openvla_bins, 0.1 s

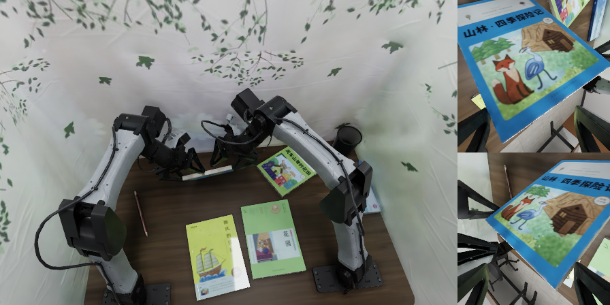R -12 34 790, -60 60 53, 75 18 63, 83. L -113 63 804, 64 50 58, 76 -32 -57, 84. Camera 919, -2 -53 -85

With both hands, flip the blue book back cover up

129 132 127 139 127 128 214 129 127 123 141 129 128 212
